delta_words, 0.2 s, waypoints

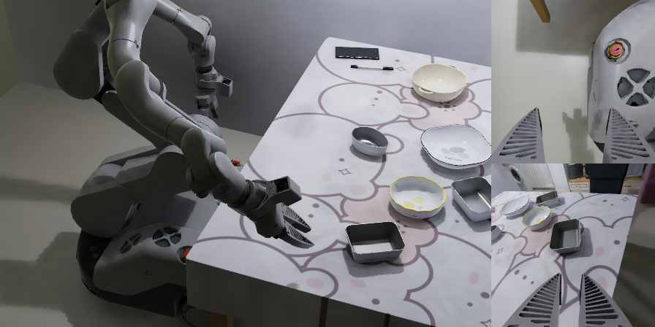R 139 1224 1299, 62 75 24, 11 22 -97, 35. L -130 1628 2319, 5 100 -1, -30 0 -96, 119. Base. Camera 1330, 0 61 79, 100 0 0

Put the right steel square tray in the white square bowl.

R right 0 tipaway 0 open 1 L right 0 tipaway 0 B510501501
